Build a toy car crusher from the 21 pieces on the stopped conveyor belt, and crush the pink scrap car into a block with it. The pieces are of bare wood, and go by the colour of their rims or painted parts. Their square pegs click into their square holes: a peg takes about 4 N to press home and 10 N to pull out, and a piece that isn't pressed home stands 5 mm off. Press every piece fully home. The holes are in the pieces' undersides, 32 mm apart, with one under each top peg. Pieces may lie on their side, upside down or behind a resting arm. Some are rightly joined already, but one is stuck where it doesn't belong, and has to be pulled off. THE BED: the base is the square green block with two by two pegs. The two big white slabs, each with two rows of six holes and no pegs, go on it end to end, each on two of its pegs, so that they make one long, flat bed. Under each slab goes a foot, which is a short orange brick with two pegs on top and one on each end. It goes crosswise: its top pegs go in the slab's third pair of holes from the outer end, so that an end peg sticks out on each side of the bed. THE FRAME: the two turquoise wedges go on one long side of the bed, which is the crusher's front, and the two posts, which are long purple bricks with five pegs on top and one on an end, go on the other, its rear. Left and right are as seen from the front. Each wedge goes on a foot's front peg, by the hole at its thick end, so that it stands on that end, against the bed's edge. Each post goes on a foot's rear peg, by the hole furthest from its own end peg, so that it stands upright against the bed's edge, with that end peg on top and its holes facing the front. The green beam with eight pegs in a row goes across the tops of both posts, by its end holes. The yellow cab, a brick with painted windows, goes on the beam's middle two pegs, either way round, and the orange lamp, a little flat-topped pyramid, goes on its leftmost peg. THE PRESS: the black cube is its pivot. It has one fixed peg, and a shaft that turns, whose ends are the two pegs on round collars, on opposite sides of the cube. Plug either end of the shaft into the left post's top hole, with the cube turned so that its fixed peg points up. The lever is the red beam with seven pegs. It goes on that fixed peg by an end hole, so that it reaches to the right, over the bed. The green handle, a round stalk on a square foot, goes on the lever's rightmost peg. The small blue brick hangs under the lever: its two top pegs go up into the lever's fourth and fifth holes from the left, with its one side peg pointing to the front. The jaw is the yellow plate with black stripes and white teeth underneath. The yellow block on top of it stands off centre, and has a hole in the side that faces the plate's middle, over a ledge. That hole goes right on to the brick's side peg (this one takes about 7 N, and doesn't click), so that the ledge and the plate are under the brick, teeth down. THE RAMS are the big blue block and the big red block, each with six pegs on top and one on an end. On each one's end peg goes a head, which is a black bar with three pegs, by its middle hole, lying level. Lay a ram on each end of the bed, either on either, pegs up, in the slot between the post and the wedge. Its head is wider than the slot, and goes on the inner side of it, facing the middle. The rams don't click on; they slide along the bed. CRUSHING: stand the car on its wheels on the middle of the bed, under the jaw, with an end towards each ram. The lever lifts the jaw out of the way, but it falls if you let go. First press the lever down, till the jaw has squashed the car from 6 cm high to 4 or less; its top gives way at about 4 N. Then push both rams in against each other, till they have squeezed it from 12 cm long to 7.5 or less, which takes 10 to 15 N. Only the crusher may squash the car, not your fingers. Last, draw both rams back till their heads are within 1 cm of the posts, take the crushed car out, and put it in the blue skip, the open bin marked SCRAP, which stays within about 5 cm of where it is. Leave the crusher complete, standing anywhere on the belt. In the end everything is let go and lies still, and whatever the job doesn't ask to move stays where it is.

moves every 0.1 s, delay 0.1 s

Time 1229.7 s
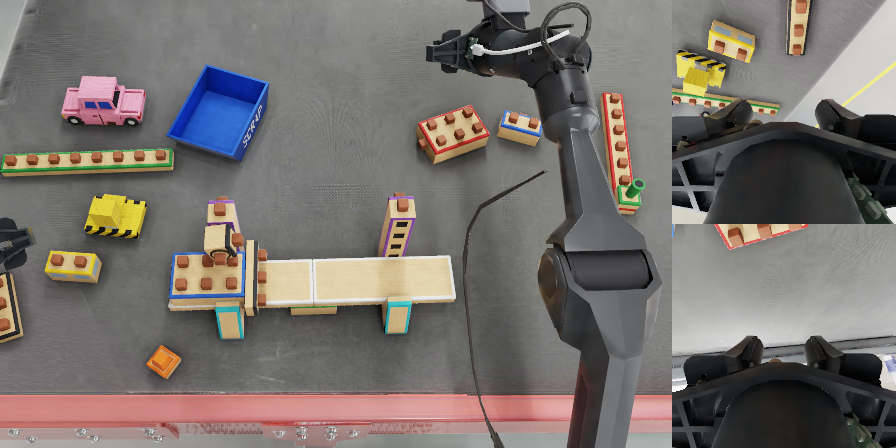C563 R549673416471566569404485474039 L396676329476585547408495462061

R506462523521499490500 L491534506496500495500
R506463522521499489500 L492538505495500493500
R505463522521499489500 L493541504494499493500
R505462522521500490500 L494538505495500493500
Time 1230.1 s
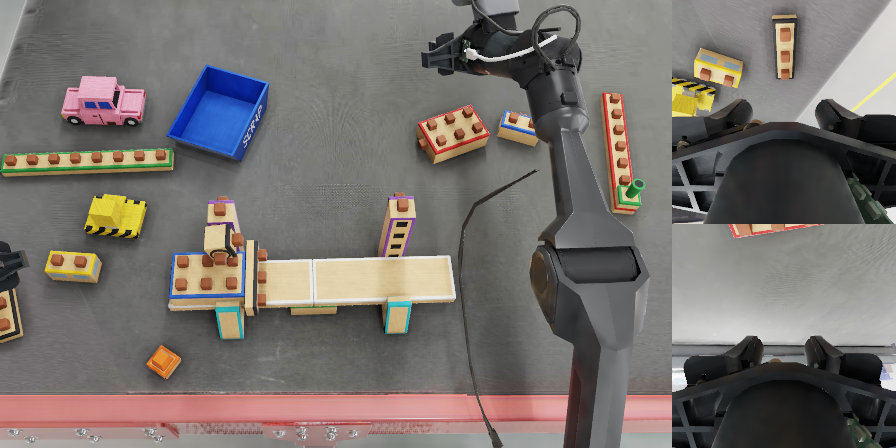C563 R548675419472566570405493469039 L394683325478588542407494464061

R506463520519500492500 L496534506496499494500
R506463517518501493500 L498530508497498494500
R507463516517501494500 L499527508498498494500
R507462515517502494500 L499524509499498494500
